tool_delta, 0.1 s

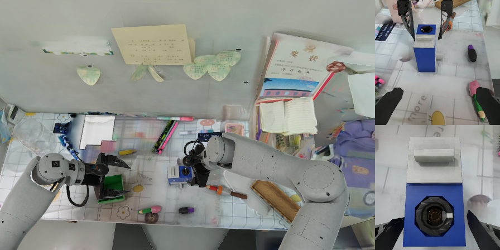R -11 1168 329, -46 89 -3, -6 0 100, 67. L -209 1079 286, 77 63 7, 8 0 -100, 82. Camera 1227, -1 91 41, 100 1 0

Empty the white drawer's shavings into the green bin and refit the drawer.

R500499501500500500499 L500500500
